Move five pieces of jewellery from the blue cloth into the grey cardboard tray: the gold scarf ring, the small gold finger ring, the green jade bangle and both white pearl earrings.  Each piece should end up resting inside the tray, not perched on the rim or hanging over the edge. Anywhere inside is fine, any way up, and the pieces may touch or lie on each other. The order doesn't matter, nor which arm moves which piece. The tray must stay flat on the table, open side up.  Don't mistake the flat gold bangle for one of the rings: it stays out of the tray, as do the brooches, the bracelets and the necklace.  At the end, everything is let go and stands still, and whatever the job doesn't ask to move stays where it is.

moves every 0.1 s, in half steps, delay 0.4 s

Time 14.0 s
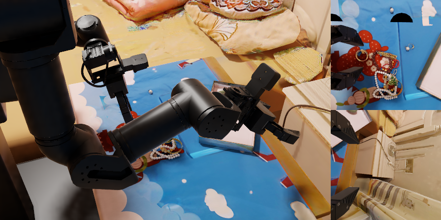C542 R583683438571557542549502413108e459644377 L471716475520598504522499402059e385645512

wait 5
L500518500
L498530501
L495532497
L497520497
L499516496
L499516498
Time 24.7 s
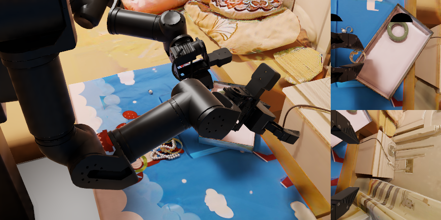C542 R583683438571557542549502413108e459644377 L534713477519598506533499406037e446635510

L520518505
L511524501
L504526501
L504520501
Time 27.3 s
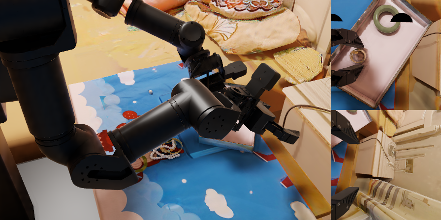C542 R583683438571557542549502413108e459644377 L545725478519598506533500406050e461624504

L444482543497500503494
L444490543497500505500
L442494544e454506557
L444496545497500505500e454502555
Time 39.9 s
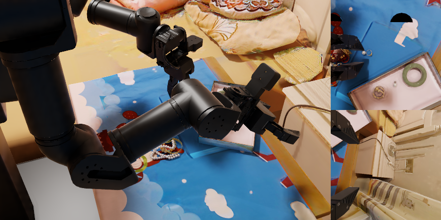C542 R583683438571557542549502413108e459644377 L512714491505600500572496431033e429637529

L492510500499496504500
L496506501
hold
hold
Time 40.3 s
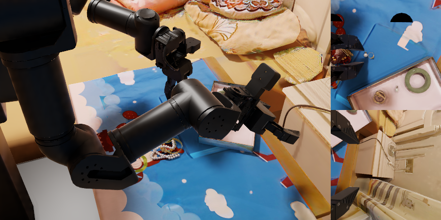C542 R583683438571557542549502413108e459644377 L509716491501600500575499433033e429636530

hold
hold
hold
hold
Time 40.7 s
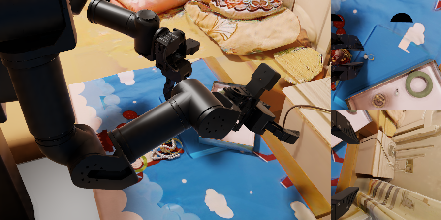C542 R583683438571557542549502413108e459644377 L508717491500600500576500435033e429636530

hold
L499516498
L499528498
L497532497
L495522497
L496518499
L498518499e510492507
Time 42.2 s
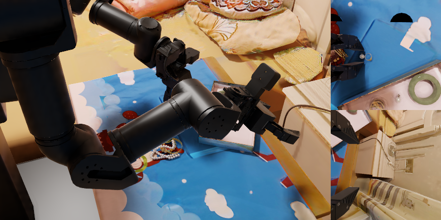C542 R583683438571557542549502413108e459644377 L509726491500600499576500435033e432636529

L498502501500500500484
L498502499500500500484
L498502499500500500484
hold
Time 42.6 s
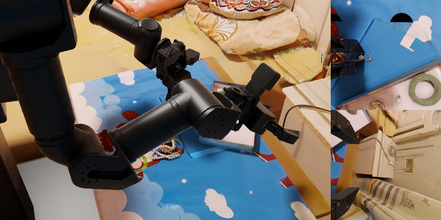C542 R583683438571557542549502413108e459644377 L509727491500600499576500435018e432636529

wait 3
L498478501
L498454501
L510438497500500494490
L519434494499500490490
L536450479497500490490
L553464468497498490490
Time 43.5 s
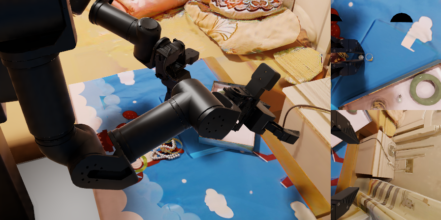C542 R583683438571557542549502413108e459644377 L508723490499600499575500434018e432636530

L553474466497498490490e538490487
L553484466499500490490e542488486
L559494466502502491490
L562494457500500492490
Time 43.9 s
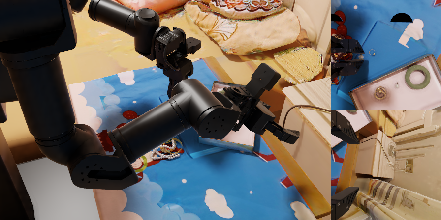C542 R583683438571557542549502413108e459644377 L512714487505600498575496434018e432635531

L564500461498500492490
L562506461497500490490
L560508464500500492490
L555520465500500492490
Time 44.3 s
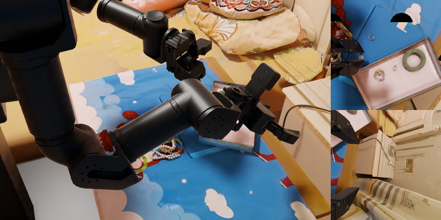C542 R583683438571557542549502413108e459644377 L523711479511599497575490434018e440633526

L548526471500500492490
L532530480500500494490
L521518488
L511520495501500498490e514490492
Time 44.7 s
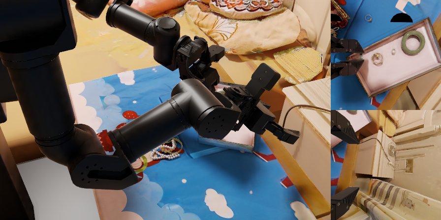C542 R583683438571557542549502413108e459644377 L537713470519598495574483435018e448632516

L508522500e512492497
L505524503
L504518501499500498490
L504514499
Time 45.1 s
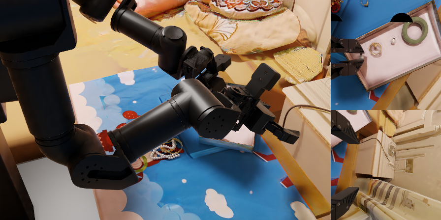C542 R583683438571557542549502413108e459644377 L542718466521598495573480435018e452631510

L500514500
L499514498
L499514498
L500512500
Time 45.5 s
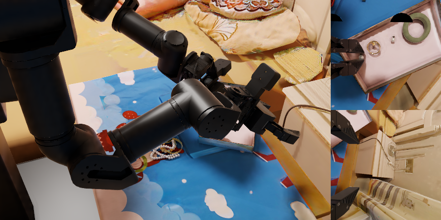C542 R583683438571557542549502413108e459644377 L543722466523597495573479435018e453631509

L500506500500500500514
L500500500500500500511e506494505
L502498499500500500509e506494507
L506498505
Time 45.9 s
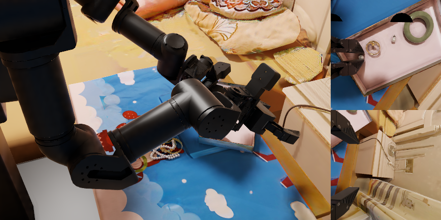C542 R583683438571557542549502413108e459644377 L543725466523597495573479435018e453631508

L504498505
hold
hold
hold
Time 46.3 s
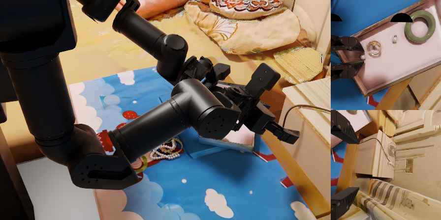C542 R583683438571557542549502413108e459644377 L542725466523597495573479435027e454630508

hold
hold
hold
hold
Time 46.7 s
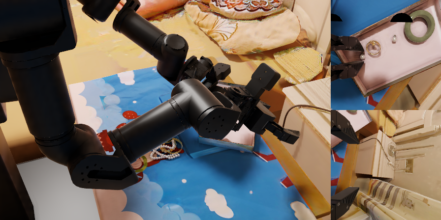C542 R583683438571557542549502413108e459644377 L543725466523597495573479435027e454630508

hold
L498476501
L497452503
L482442518499500504508
L466444533500500508508
L457464546500500508506
L452480543500500508500
L447490547501500510500
L470492525
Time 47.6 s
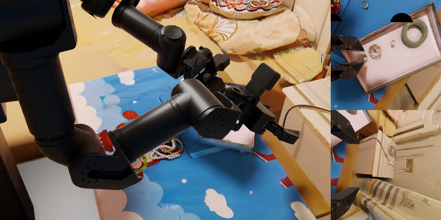C542 R583683438571557542549502413108e459644377 L539717470520598496574482435031e452630515

L470498527501500504500
L456500536502500506500
L447504553503500510500
L467500530
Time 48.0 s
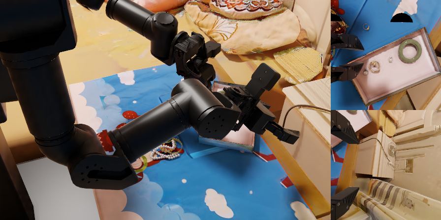C542 R583683438571557542549502413108e459644377 L530713479513599497575488435034e446630525

L475502522499500504500
L471506521499500504500
L471510529502500506500e489486526
L477506521e496486522
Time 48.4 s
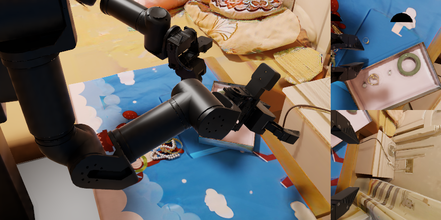C542 R583683438571557542549502413108e459644377 L522713487509600499576492435034e441629532

L484504517501500504500
L487504512
L490506507501500504500
L490510507
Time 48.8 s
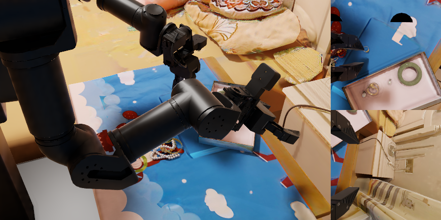C542 R583683438571557542549502413108e459644377 L517714492505600499576495435034e438628536

L491514505501502504500
L492514507500502506500e510490505
L493512506e512488505
L500506506
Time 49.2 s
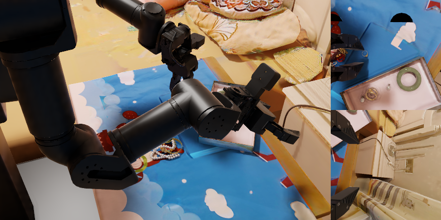C542 R583683438571557542549502413108e459644377 L514715494503600499577497436034e438627538

L499504502
hold
hold
hold
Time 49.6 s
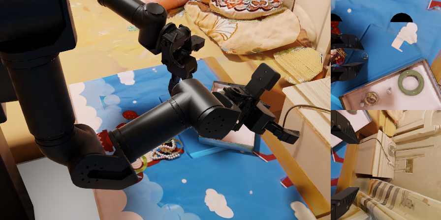C542 R583683438571557542549502413108e459644377 L513717495500600499576499435034e439626538

L499518496
L499530496
L496534495
L496528495
L498518494
L497514497
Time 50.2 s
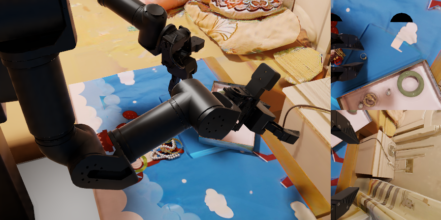C542 R583683438571557542549502413108e459644377 L513719496500600499576499435034e439626538

L499514496
L498518499
L499518496502500501500
L499512498
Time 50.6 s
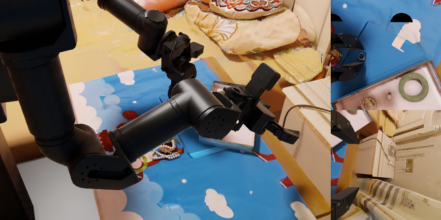C542 R583683438571557542549502413108e459644377 L513723495500600499576500435034e439627536

L499508496
L498510501
L497508497500502500466
L497504497500502500466
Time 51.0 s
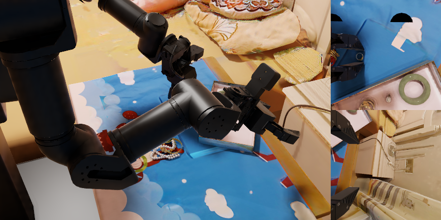C542 R583683438571557542549502413108e459644377 L513726495500600500576500436034e440628535

L499502496499500498475
L499500498500500500481
L498500499500500500481e503494503
L498502501500500500481
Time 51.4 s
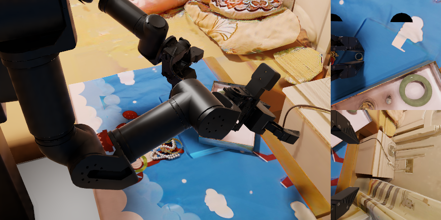C542 R583683438571557542549502413108e459644377 L513727495500600501576501436023e440628534

hold
hold
hold
hold
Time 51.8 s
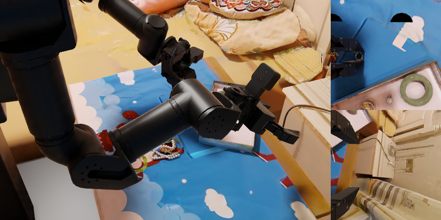C542 R583683438571557542549502413108e459644377 L513727495500600500577500436021e440628534

L499478502
L500454500
L523434493498500492490
L544426485497500484490
L560444485499500484490
L569464480497502484490
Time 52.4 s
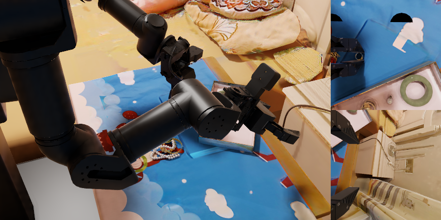C542 R583683438571557542549502413108e459644377 L512725495499600501577501436021e440627535

L571474479497500484490
L572482481499500484490
L575490478499500484490
L575494478498500486490
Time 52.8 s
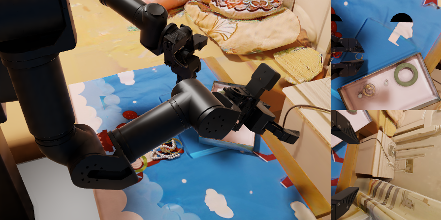C542 R583683438571557542549502413108e459644377 L520714493508600500576494436021e441625537

L572500481498500486490
L574504481500500485490
L570508482500500485490
L565516481500502485490
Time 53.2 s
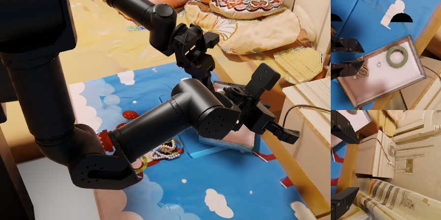C542 R583683438571557542549502413108e459644377 L535712489519598499575484436021e447624532

L552524487500500487490
L540526488501500489490
L529518492500500492490
L515520496500500494490
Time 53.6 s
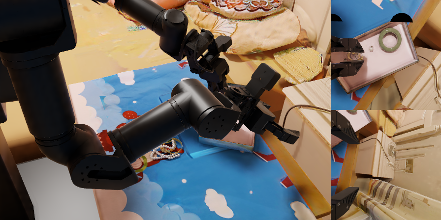C542 R583683438571557542549502413108e459644377 L551713485532595498572474436021e454624523

L508522498
L501524496499500496490
L501520496
L501518496499500498490
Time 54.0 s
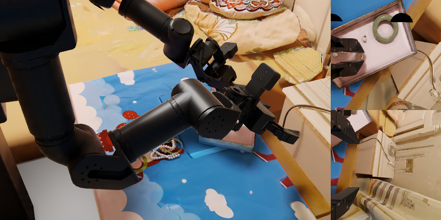C542 R583683438571557542549502413108e459644377 L557717484537593498571470436021e457624517

L502512493
L500514494
L500514494
L498512494
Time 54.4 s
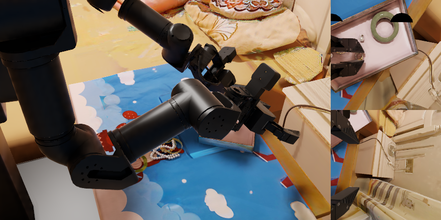C542 R583683438571557542549502413108e459644377 L558722484540592497570468436021e457625514

L498506494499502498514
L498502494499502498512
L499502496500500500510
hold
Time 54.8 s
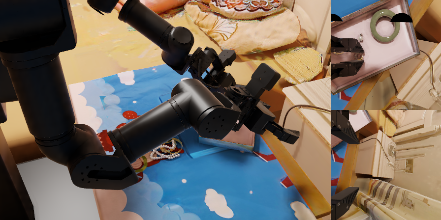C542 R583683438571557542549502413108e459644377 L558724484540592498570468436021e458625512

L501500496
L500498494
L500498494
L500498494
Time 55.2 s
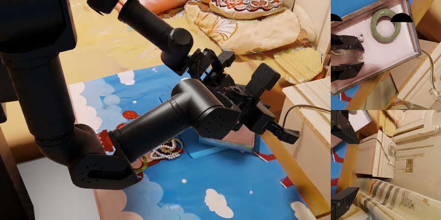C542 R583683438571557542549502413108e459644377 L558725484541591497570467436031e457626512

L501498496
L501498496
L501498496
L501498496
L501498496
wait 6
L500472500
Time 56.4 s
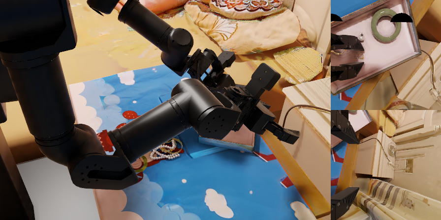C542 R583683438571557542549502413108e459644377 L558725483540591497570467436031e457626512

L500444500
L493414496
L480398487
L456410469
L437428456
L448466463
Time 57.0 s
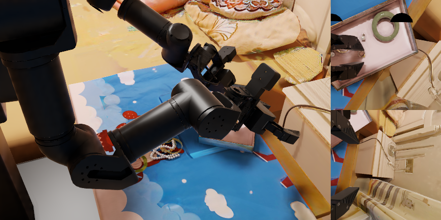C542 R583683438571557542549502413108e459644377 L557717483540592498570468436031e456625517

L473486479e478516504
L485496498e484512501
L484500496
L484498496
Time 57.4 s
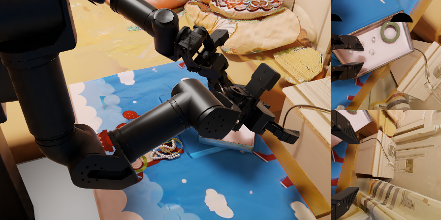C542 R583683438571557542549502413108e459644377 L549701478541591498570467436031e450626527

L487498498
L492502502
L497504503
L499504504
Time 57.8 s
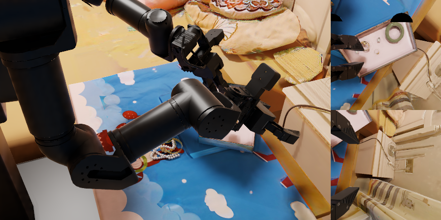C542 R583683438571557542549502413108e459644377 L545700475541591497569467436031e447627527

L499504504
L499502504
L499502502
hold
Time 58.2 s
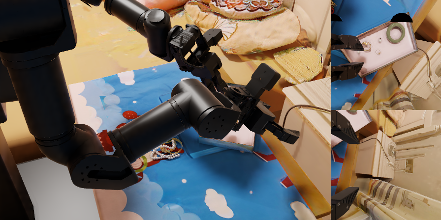C542 R583683438571557542549502413108e459644377 L544699475541591497569467436031e447628528

hold
hold
hold
hold
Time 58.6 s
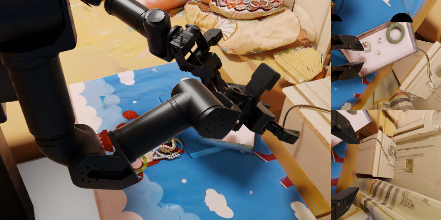C542 R583683438571557542549502413108e459644377 L544699475541591497569467436031e447628528

hold
hold
hold
hold
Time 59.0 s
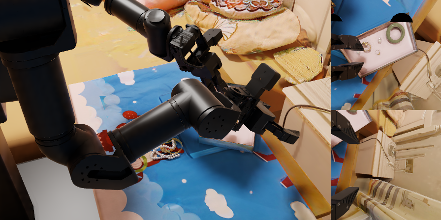C542 R583683438571557542549502413108e459644377 L544699475541591497570467436031e447628528

hold
hold
hold
hold
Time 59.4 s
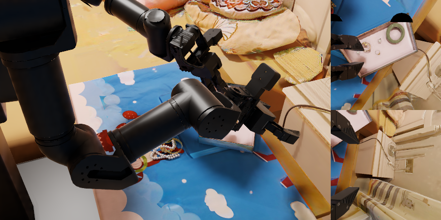C542 R583683438571557542549502413108e459644377 L544699476541591497570467436031e447628528

done
